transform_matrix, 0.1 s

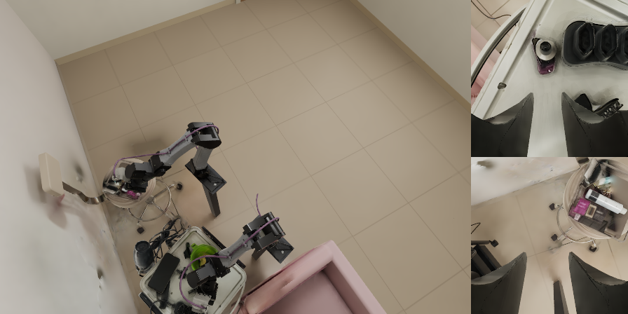R 298 -376 112, 63 -44 -64, -58 -82 -1, 45. L 378 217 57, 67 41 -62, 53 -85 1, 29. Camera 246 259 1342, -30 -30 -91, -71 70 0
right matrix: 0.522 -0.576 0.629 0.298 -0.375 -0.817 -0.438 -0.376 0.766 -0.007 -0.642 0.112; gripper: 0.045
left matrix: 0.520 0.533 0.668 0.378 0.336 -0.846 0.414 0.217 0.785 0.009 -0.619 0.057; gripper: 0.029

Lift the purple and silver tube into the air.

right matrix: 0.521 -0.576 0.629 0.298 -0.375 -0.817 -0.438 -0.376 0.767 -0.007 -0.642 0.112
left matrix: 0.519 0.537 0.665 0.378 0.336 -0.843 0.420 0.219 0.786 0.006 -0.618 0.058; gripper: 0.030
